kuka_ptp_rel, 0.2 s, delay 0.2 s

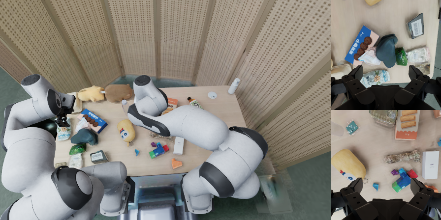R joints 27 -17 13 -140 5 124 8, 338 42 276, 1 1 -100, -27 -96 -1, 85. L joints 11 -34 20 -146 12 114 69, 316 463 320, 3 1 -100, -100 1 -3, 85. Camera -150 -40 1165, 51 -2 -86, -2 -100 1

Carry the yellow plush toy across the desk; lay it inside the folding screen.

R: PTP_REL {A1 1.54, A2 7.22, A3 1.50, A4 4.66, A5 -2.87, A6 2.31, A7 -5.29}
L: PTP_REL {A1 0.05, A2 -0.12, A3 0.12, A4 -0.10, A5 -0.23, A6 0.09, A7 -0.05}
